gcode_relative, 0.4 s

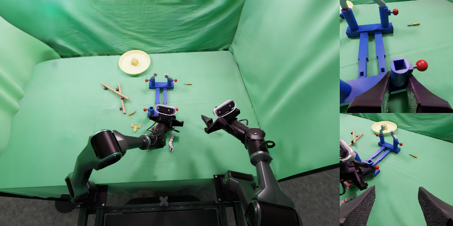R 265 -230 175, 72 43 -54, 52 -86 1, 69. L 346 -58 38, 83 -24 -50, -27 -96 2, 24. Camera -89 -36 883, 45 -2 -89, -3 -100 1

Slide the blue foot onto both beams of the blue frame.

T1 G91 G1 X0.0 Y0.0 Z0.0 A0.0 B0.0 C0.0 S69.7
T2 G91 G1 X2.9 Y-0.2 Z-0.2 A0.0 B0.0 C0.0 S13.1
